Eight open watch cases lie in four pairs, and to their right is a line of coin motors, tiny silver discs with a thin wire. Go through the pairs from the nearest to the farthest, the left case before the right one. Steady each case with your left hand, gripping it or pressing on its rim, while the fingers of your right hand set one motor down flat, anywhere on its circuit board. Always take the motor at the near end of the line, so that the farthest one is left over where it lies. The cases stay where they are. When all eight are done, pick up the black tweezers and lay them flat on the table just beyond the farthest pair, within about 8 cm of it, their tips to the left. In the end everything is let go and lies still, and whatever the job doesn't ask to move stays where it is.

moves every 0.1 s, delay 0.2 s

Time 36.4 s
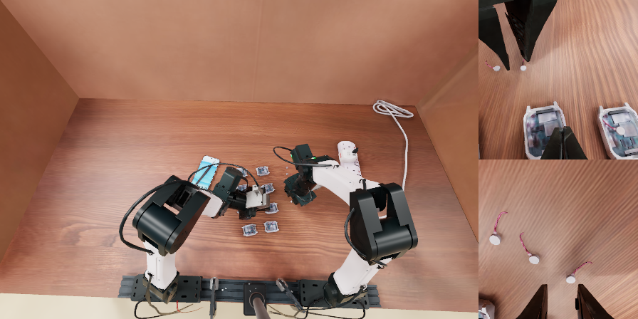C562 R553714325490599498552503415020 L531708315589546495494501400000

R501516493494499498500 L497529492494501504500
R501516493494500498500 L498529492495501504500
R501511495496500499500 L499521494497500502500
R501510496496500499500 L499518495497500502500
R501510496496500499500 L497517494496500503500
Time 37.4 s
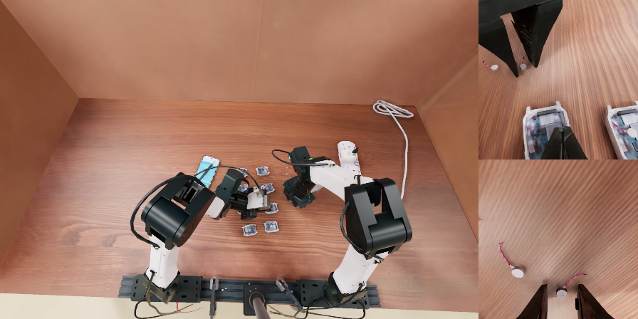C562 R554717323491599493552499415020 L531713314588546494493500400000

R500503499 L498507496
R500503499 L498507496
R500503499 L498507497
R500501499499500500486 L498507497
R500499500499500500486 L498507497
R500499499499500500494 L498507497
R500498501 L498507497
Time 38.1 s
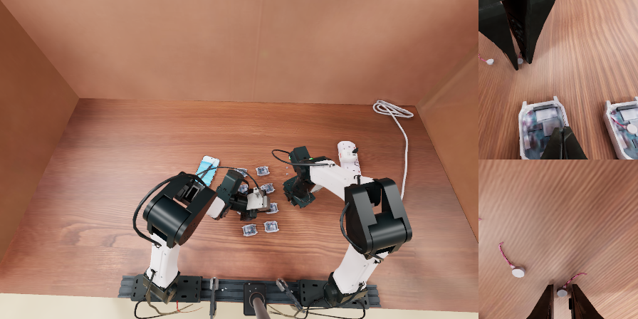C562 R554717323491599493552499415006 L531713314588546494493500400000

R498491506502500500500 L498507497
R497484511504500501500 L498507497
R493477511505500502507 L498506497
R489471511505500503500 L498507497
R476467506504499507500 L498507497
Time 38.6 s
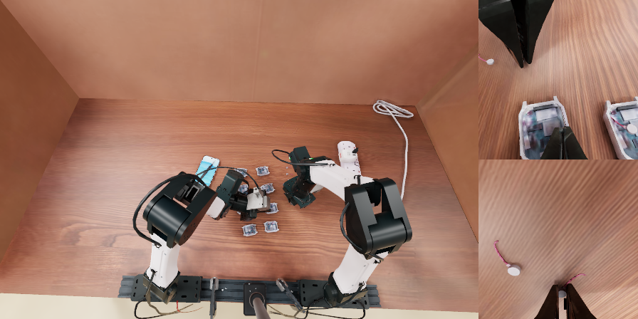C562 R554717322491599492552497415006 L531713314588546494493500400000

R465465504504500510500 L498507497
R456468500503500513500 L498507497
R453471497502501514500 L498507497
R461483493499502512500 L498507497
R469493489497502510500 L498507496
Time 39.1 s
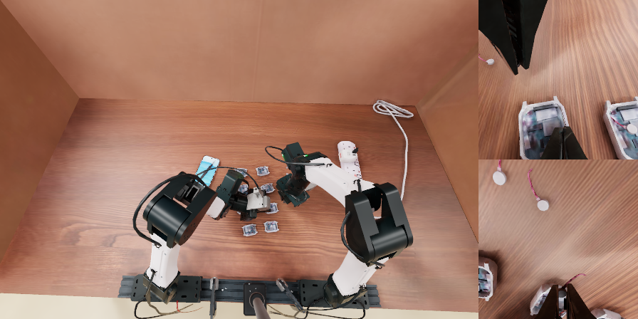C562 R542709321483598491555502416006 L531713314588546494493500400000

R481499494498502507500 L498507497
R490504497499502504500 L498507497
R496509498 L498507497
R499512497 L498507497
R499510496 L498507497
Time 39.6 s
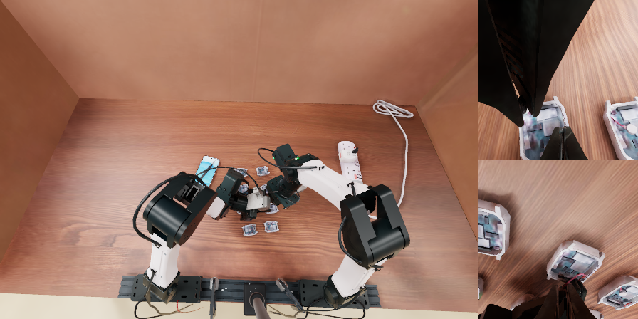C562 R534709319475596490553505415006 L531713314588546494493500400000

R500506495 L498507497
R499503496 L498507497
R499503497 L498507497
R499502497 L498506497
R499502497 L498507497
R500502497 L498507497
R500502498 L498507497
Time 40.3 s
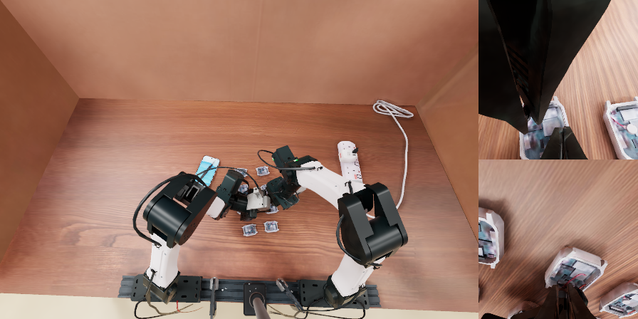C562 R534711319475596489553504415006 L531713314588546494493500400000

L498507497
L498507497
L498507497
R502505499499500499500 L498507497
R503509498497500499500 L498507497
R504512496496500498500 L498507497
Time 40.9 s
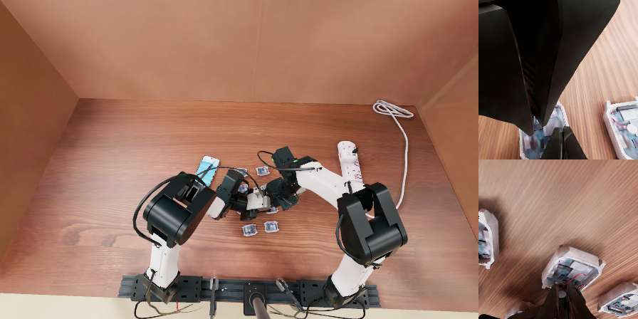C562 R534711318475596488553504415006 L531713314588546494493500400000

R504512496496500498500 L498506497
R504509497497500498500 L498507497
R503506498 L498506497
R502503500 L498506497
R502502500 L498507497
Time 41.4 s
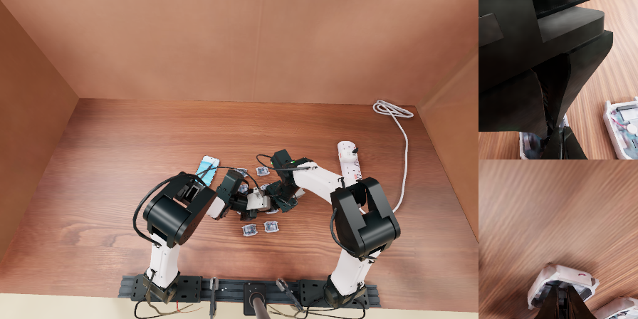C562 R535716316477596483553498415006 L531713314588546494493500400000

R502502500 L498507497
R502502500 L498507497
R502502500 L498507497
R502502500 L498507497
R502502500 L498507497
R502502500 L498506497
R502502500 L498507496
R502502500 L498507497
R501498501501500500514 L498507497
R500494502502500501506 L498507497
R498486506505500502500 L498506497
R496478510508499503500 L498507497
R498469513511500505500 L498507497
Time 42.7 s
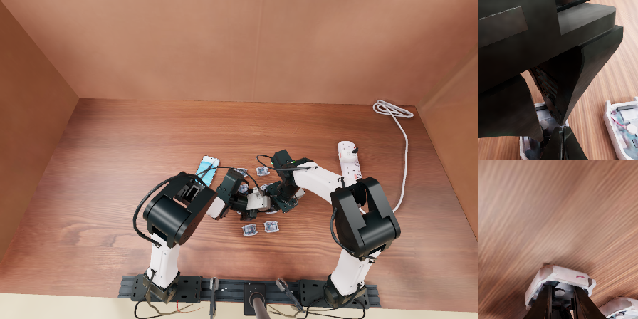C562 R535716316476596483552498415012 L531713314588546494493500400000

R499460518514501506500 L498507497
R500460520514501505500 L500495500501500500500
R502464522511501503500 L502483503504500498500
R509476522508501499509 L503473506507500496500
R514481526507500497509 L504464508509500495500
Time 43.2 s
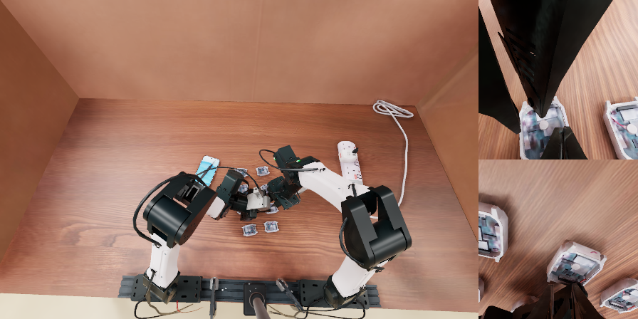C562 R535709319473596491552507415012 L531713314588546494493500400000

R520485529507499495505 L495462512508497495500
R524488530507498493500 L485465515506494496500
R526492530507498492500 L465474522502489498500
R527493530507498492500 L449480529499484500500
R525494529507498492500 L443483532499482500500
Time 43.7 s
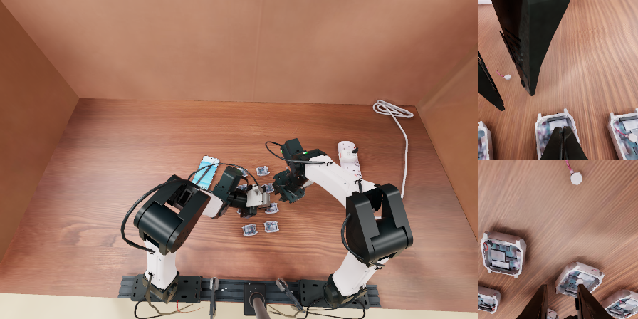C562 R541707325478597494550506414020 L530707317589545498497503400000

R524495527507497492500 L445483531501484500500
R526495525507496492500 L456483527504489498500
R530495524507496491500 L465482524508494496500
R523500516505496493500 L481488511507499496500
R514505508503497495500 L492496501505502497500
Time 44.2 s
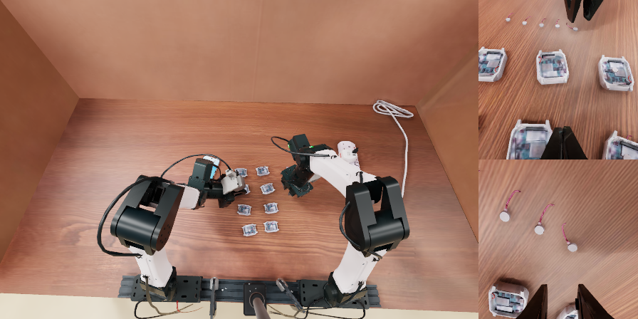C562 R552710331488599496552502414020 L507707331585549518523496403000

R499506504502498499500 L500502497502502498500
R491507500501500502500 L502507497500500500500
R493503499 L502503496
R494499499 L500499498
R496496501 L500497499
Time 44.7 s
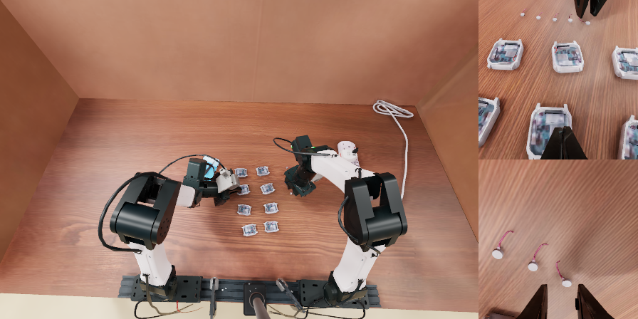C562 R554715332491600496553501415020 L505709332585548519523497403000

R496495501 L500496499
R496495501 L500496499
R496495502 L500496499
R497495502 L500496499
R497495502 L500495499
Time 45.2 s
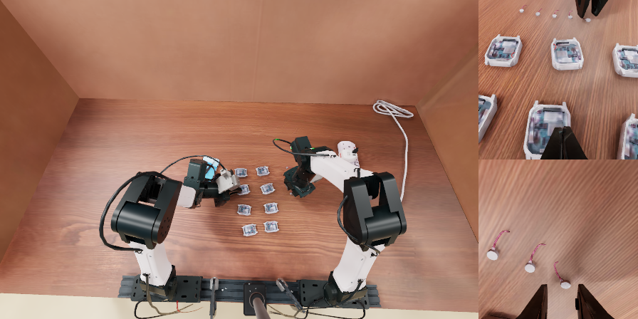C562 R554715332491599496552501415020 L505710332585549519523497403000

R498496502 L500495500
R499495502 L500495501
R500496502 L500494501
R500496503 L500494501
R500496502 L500494501
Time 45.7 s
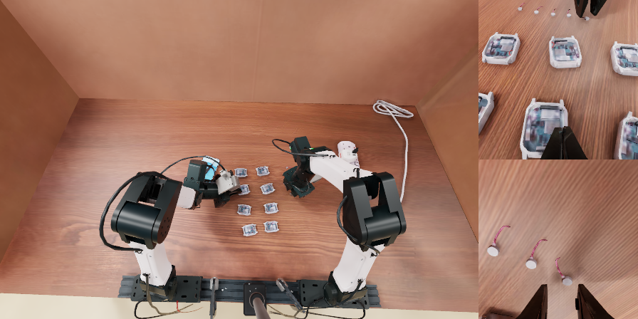C562 R553715332490599496552501415020 L505710331585549519524497403000

R500496502 L500496501
R500496502 L500498500
R500497502
hold
hold
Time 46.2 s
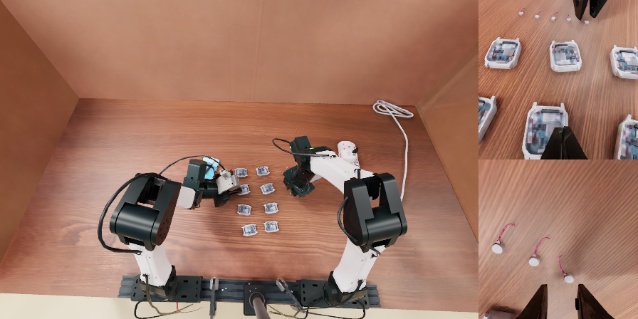C562 R553714332490599497552502415020 L506709331586548519523498403000

hold
R501504500499500499500 L498505499
R501507499497500499500 L497510498500499500500
R501511497496500499500 L497515498
R502514496495500499500 L497521497497499500500
R502515496495500498500 L498524497495499501500
R502515495495500498500 L498526496494499501500
